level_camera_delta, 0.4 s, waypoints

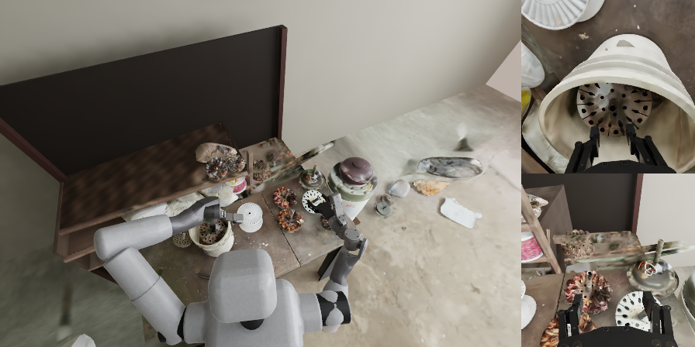R 236 955 589, -36 25 90, 93 -1 37, 72. L -252 1014 491, -15 96 24, 6 25 -97, 33. Camera 1216, -2 79 62, 100 3 0

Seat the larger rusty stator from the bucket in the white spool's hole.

L492518499496499501501
